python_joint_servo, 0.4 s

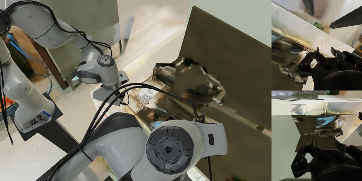R joints -4 -63 -7 -160 -3 126 -10, 351 -371 399, 50 2 -87, -3 100 0, 88. L joints 3 7 -38 -151 13 157 -77, 339 65 50, 0 1 -100, -49 87 1, 55. Camera 98 -395 972, 35 39 -85, 74 -67 -1
right.servo_j([-0.062, -1.105, -0.128, -2.784, -0.045, 2.208, -0.174])
right.gripper.move(0.088)
left.servo_j([0.054, 0.130, -0.663, -2.638, 0.220, 2.735, -1.342])
left.gripper.move(0.055)

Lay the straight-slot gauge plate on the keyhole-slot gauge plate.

left.servo_j([0.017, 0.193, -0.615, -2.611, 0.327, 2.768, -1.435])
